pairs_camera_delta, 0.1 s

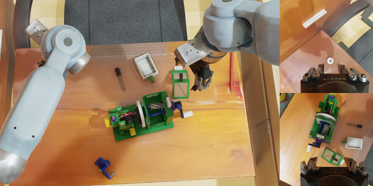R 115 -41 1005, -17 29 94, -50 -85 18, 72. L -255 -88 1127, -31 4 95, 65 -72 24, 35. Camera 1099, 0 -31 -95

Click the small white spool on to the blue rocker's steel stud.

R: position x=+0 y=+0 z=+0 rotation rx=+0.0 ry=+0.0 rz=-0.1 grip=-1 | L: position x=-2 y=+0 z=+10 rotation rx=+0.0 ry=+0.0 rz=+0.0 grip=+1
